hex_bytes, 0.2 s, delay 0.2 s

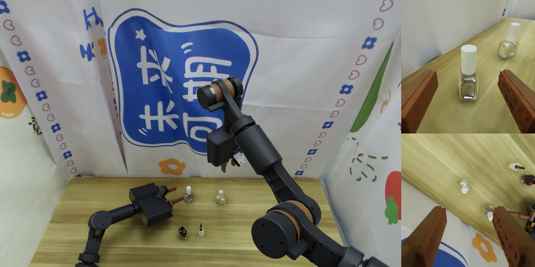R 70 634 547, 0 100 1, -78 1 -62, 32. L -104 821 577, 80 26 54, 56 0 -83, 42. Camera 887, -2 68 74, 100 2 0

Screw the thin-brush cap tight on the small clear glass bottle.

done
